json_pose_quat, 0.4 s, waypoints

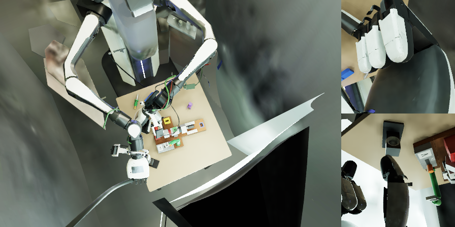R 597 -184 76, 29 57 -77, -89 45 0, 40, tips 43 106 67, 46 41 73, 22 75 5, 35 74 -9, 46 75 -28. L 413 -72 39, -12 46 -88, -15 -89 -44, 13, tips 39 -93 70, 39 -52 72, 22 -73 14, 36 -74 -2, 51 -73 -16. Camera 766 -135 1452, -26 10 -96, 37 93 0
{"right": {"position": [0.597, -0.184, 0.076], "rotation": [0.291, -0.493, 0.800, 0.178], "gripper": 0.040, "thumb": [0.043, 0.106, 0.067], "index": [0.046, 0.041, 0.073], "middle": [0.022, 0.075, 0.005], "ring": [0.035, 0.074, -0.009], "little": [0.046, 0.075, -0.028]}, "left": {"position": [0.413, -0.072, 0.039], "rotation": [0.231, -0.968, 0.058, 0.078], "gripper": 0.013, "thumb": [0.039, -0.093, 0.070], "index": [0.039, -0.052, 0.072], "middle": [0.022, -0.073, 0.014], "ring": [0.036, -0.074, -0.002], "little": [0.051, -0.073, -0.016]}}

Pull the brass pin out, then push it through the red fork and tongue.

{"right": {"rotation": [0.292, -0.493, 0.800, 0.179], "gripper": 0.046}, "left": {"position": [0.422, -0.073, 0.039], "rotation": [0.232, -0.968, 0.059, 0.074], "gripper": 0.002}}
